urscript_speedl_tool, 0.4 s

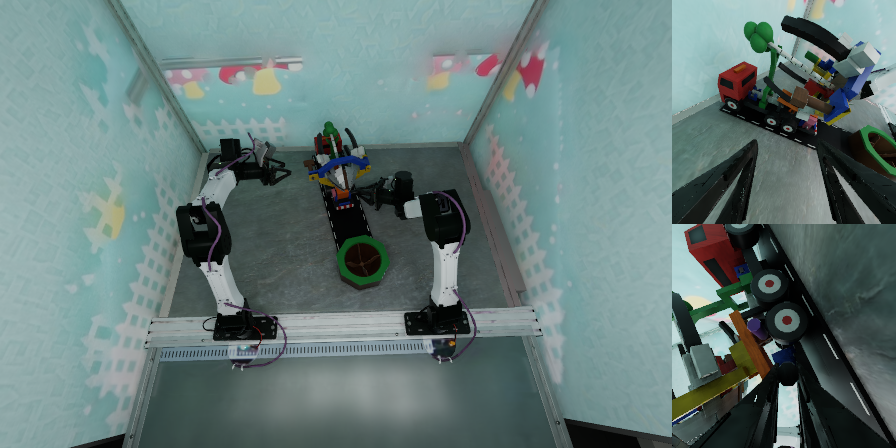R 77 899 630, -89 26 38, 11 92 -38, 18. L -188 770 639, 86 36 36, 48 -31 -82, 59. Camera 953, -1 88 48, 100 1 0

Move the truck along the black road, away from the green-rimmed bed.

speedl(in_tool([0.002, 0.008, 0.010, -0.03, -0.04, 0.04]), a=5) # right
rq_move(255) # right
speedl(in_tool([0.000, 0.000, 0.000, 0.00, 0.00, 0.00]), a=5) # left
rq_move(92) # left
